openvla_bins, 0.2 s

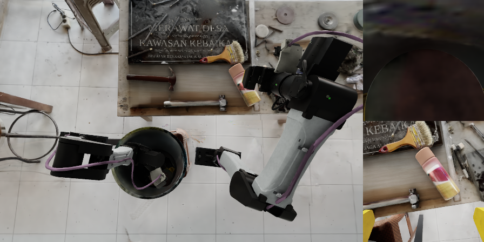R 256 -129 522, 1 -37 93, 99 12 4, 94. L -87 263 821, 43 71 56, -82 57 -9, 86. Camera 817, 4 -11 -99

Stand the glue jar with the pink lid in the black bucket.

128 128 128 128 128 128 255 128 129 133 128 128 128 122
